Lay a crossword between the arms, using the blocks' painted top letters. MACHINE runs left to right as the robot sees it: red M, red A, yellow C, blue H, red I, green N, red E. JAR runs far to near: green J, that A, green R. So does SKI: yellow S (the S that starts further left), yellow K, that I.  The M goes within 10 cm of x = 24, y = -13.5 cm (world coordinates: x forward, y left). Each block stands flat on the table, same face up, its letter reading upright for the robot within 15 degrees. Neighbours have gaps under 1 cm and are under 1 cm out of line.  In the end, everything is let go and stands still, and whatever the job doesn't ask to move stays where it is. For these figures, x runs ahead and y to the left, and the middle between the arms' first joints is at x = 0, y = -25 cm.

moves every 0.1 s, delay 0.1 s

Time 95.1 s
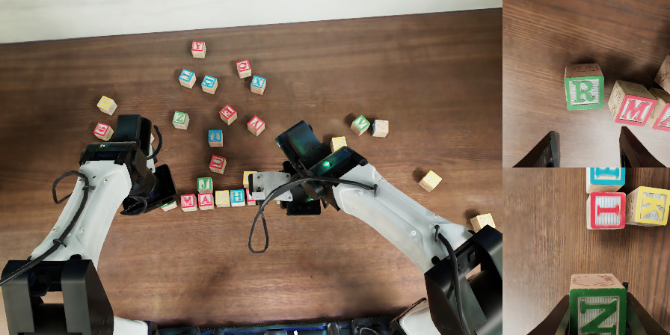C570 R507708309469595511495487599031 L444710307507600501593494537039

hold
R497505503499500500490
R493511505
R489519506497499500490
R487521507497499500490
R486519507
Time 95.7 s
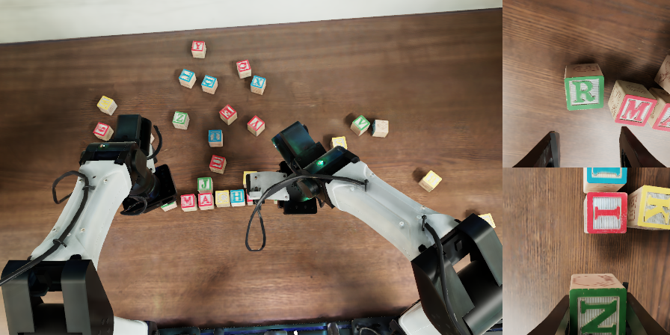C570 R505713310470595509495489599031 L444710307507600501593494537039

R485514508
R486509508
R488508508
R490504507
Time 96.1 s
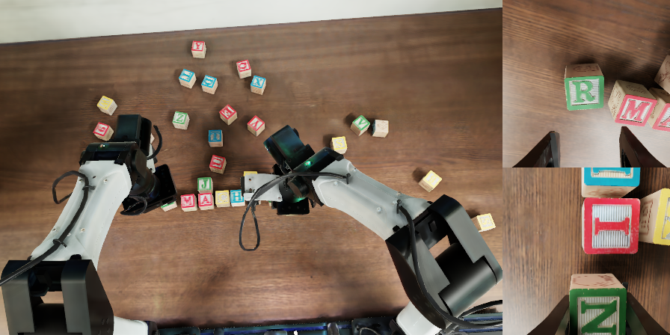C570 R503720311471595507494491599031 L444710307507600501593494537039

R491502507
R491498506 L498505501
R492498505 L495509502500499500500
R493498505 L496512503
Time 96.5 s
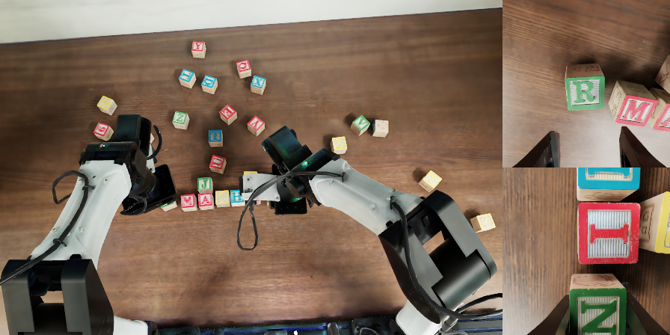C570 R502722312471595508494490599030 L443711307506600501593494537039

R493498505 L498514502
R493498505 L500513499
R495498504 L500512497
R497498502 L500510494
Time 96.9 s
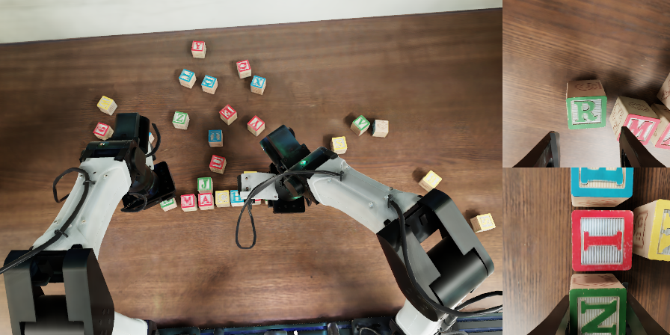C570 R501722313470595508494490599030 L443713310506600502592493538039

R498498501 L500509493
R498498501500500501535 L500508493
R498498500500500501535 L500508493
R499498500500500501527 L500508493
